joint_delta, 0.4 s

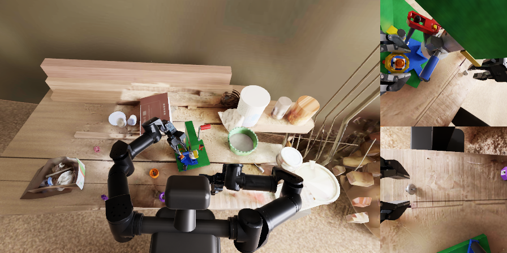R joints 122 -122 -93 -140 -36 70 24, 263 -141 53, -1 26 -97, 100 1 -1, 41. L joints -68 23 -81 -57 17 -13 -85, 479 46 121, -39 -45 -80, -75 66 -1, 38. Camera -110 -7 1276, 56 0 -83, 4 -100 2

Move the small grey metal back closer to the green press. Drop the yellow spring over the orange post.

R500500500500500500500501 L499481492532488471491486
